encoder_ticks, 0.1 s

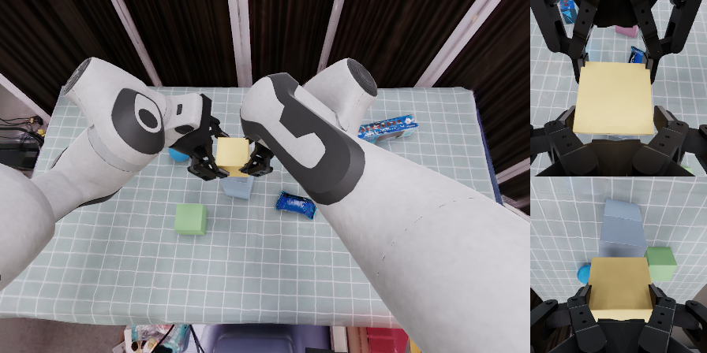R joints 18 10 2 -121 46 131 29, 524 51 219, -5 57 -82, -100 -9 1, 58. L joints -4 2 -1 -131 -47 129 66, 518 96 216, 4 -57 -82, -100 -9 2, 81. Camera 236 -17 842, 36 3 -93, 9 -100 1
2253,2167,2076,676,2574,3536,2381,58,2001,2076,2033,556,1518,3518,2798,81

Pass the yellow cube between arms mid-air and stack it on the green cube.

2253,2167,2076,676,2574,3538,2382,18,2003,2087,2034,564,1516,3520,2819,40
